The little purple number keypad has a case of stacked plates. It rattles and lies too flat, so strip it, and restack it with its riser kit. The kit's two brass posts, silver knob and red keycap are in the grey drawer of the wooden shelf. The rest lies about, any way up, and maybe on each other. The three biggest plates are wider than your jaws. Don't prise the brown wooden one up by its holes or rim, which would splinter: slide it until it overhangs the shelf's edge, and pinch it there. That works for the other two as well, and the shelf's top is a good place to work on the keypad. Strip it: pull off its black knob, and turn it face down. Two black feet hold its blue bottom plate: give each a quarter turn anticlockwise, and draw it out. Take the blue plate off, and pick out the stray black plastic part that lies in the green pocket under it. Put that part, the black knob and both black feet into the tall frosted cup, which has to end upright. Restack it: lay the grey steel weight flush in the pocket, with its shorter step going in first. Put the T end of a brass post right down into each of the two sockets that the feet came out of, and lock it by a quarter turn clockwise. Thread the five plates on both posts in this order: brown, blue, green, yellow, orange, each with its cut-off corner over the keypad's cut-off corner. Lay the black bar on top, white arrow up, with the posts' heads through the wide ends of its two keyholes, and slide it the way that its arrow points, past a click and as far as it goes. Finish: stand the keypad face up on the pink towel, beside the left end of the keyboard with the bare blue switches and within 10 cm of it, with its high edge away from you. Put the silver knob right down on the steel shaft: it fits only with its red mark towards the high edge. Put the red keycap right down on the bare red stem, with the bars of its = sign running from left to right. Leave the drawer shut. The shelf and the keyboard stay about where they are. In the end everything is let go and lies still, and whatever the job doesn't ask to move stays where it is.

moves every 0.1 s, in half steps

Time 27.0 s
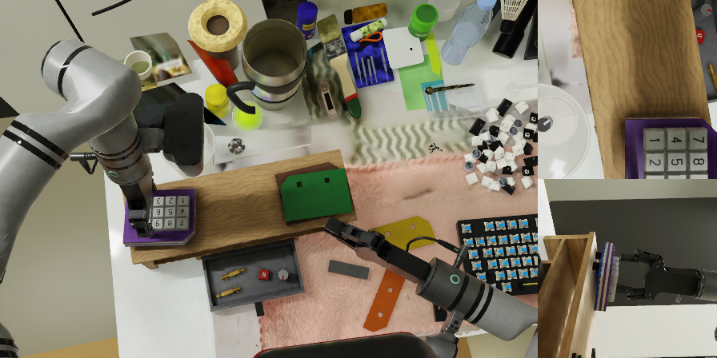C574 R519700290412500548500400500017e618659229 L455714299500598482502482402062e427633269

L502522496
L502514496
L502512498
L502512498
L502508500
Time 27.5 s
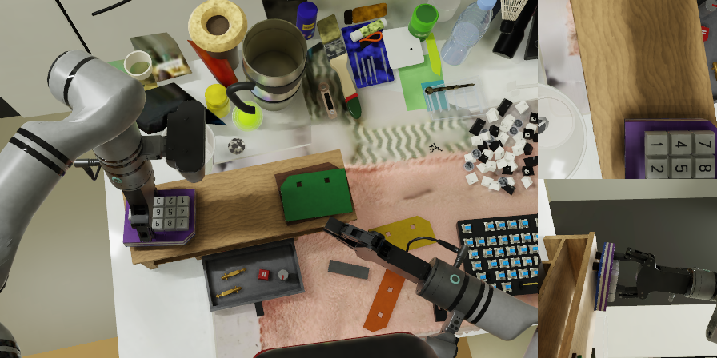C574 R519700290412500548500400500017e618659229 L455718298500598482502482402063e427635269

hold
hold
hold
L502500500500500500460
L502500500500500500460
L500502502500500500460
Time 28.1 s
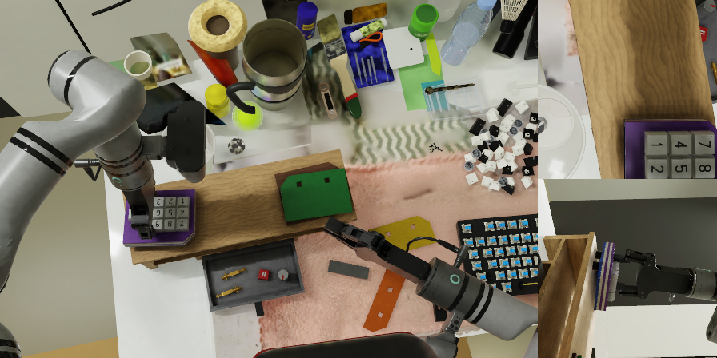C574 R519700290412500548500400500017e618659229 L455717298500598481502481402053e427635269

L500502502500500500460
L500502502500500500460
hold
hold
hold
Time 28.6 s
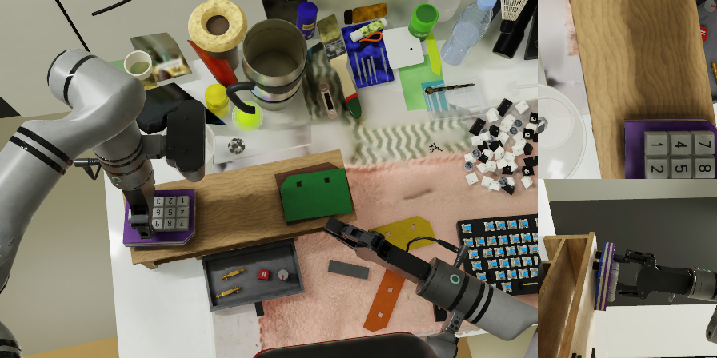C574 R519700290412500548500400500017e617660229 L455717298500598481502481402053e427635269

R480498504500502500525 L502484500
R459496509500504500525 L500466500
R433490514498508502517 L502448502502502500490
R419488519498512502500 L502442504502504500490
R427488514498510502500e459538493 L517456507504524496490
